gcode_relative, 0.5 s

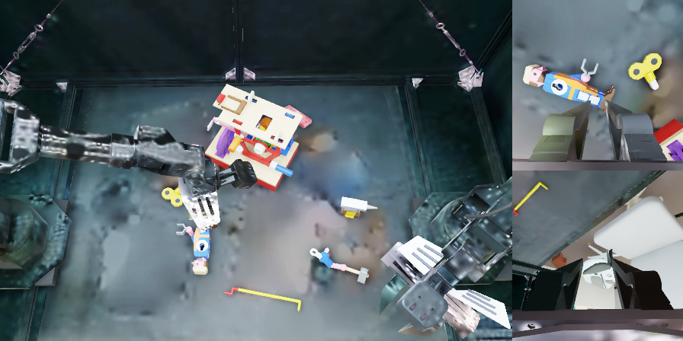R -199 -241 228, -41 47 -78, -75 -66 -1, 36. L 46 89 75, -1 5 -100, 94 33 1, 16. Camera -313 -21 961, 45 -1 -89, -1 -100 1

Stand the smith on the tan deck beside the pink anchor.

T1 G91 G1 X0.0 Y0.0 Z0.0 A0.0 B0.0 C0.0 S34.8
T2 G91 G1 X-14.5 Y-1.8 Z-4.3 A-0.3 B-0.2 C18.7 S15.6
